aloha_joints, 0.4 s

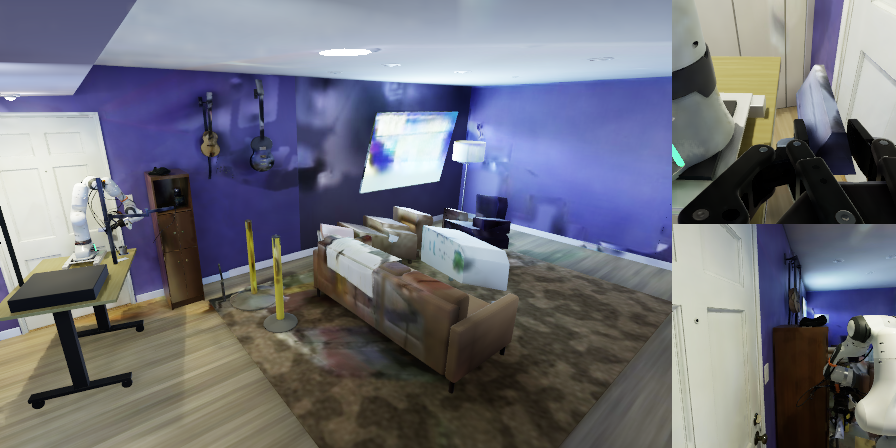R joints -74 14 11 -137 21 84 15, 145 190 -50, -94 -7 -34, -6 100 -2, 36. Camera 1018 -3515 1035, 35 89 -31, 93 -36 0
[-1.287, 0.248, 0.187, -2.398, 0.360, 1.473, 0.258, 0.40]

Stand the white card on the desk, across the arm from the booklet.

[-1.209, 0.171, 0.271, -2.539, 0.351, 1.586, 0.206, 0.40]
